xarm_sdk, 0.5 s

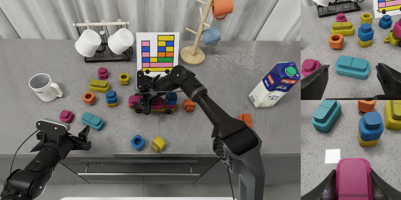R 397 54 82, 2 72 -70, 100 -3 -1, 42. L 262 238 127, 87 -16 -47, -20 -98 -2, 60. Camera -3 5 697, 55 -1 -84, 0 -100 1
right.set_servo_cartesian([397.3, 54.4, 81.5, -179.5, -45.8, 87.7])
right.set_gripper_position(363)
left.set_servo_cartesian([261.5, 238.0, 127.4, -177.1, -61.9, -14.1])
left.set_gripper_position(519)

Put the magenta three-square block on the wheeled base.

right.set_servo_cartesian([419.3, 50.7, 78.4, -177.8, -45.6, 86.4])
right.set_gripper_position(0)
left.set_servo_cartesian([261.6, 238.2, 127.4, -177.0, -61.9, -14.1])
left.set_gripper_position(521)
